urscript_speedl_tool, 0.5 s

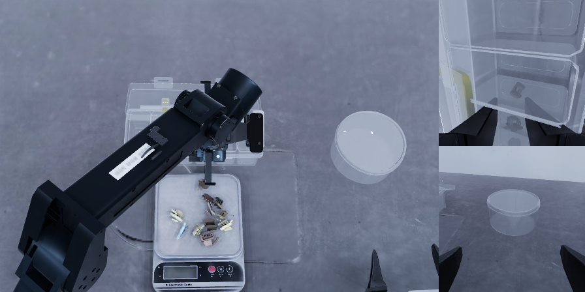R 308 781 225, -7 22 97, 100 -4 8, 88. L 10 853 463, -2 91 42, 1 42 -91, 23. Camera 892, 4 89 46, 100 -4 0

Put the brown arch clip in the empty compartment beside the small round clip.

speedl(in_tool([0.000, 0.000, 0.000, 0.00, 0.00, 0.00]), a=5) # right
rq_move(0) # right
speedl(in_tool([0.001, -0.010, -0.113, -0.05, 0.02, 0.09]), a=5) # left
rq_move(193) # left
